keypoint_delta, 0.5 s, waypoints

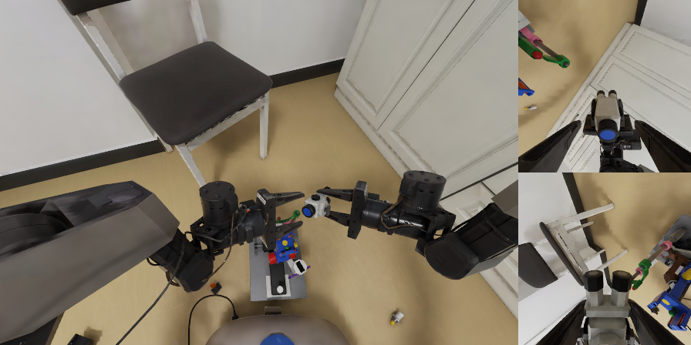R 147 431 175, -84 37 40, 5 79 -61, 46. L 84 410 146, 92 21 33, -4 -79 62, 67. Camera 823, 0 86 51, 100 0 0

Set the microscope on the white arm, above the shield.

R500500500501514489499486511 L540511515500495501501501494
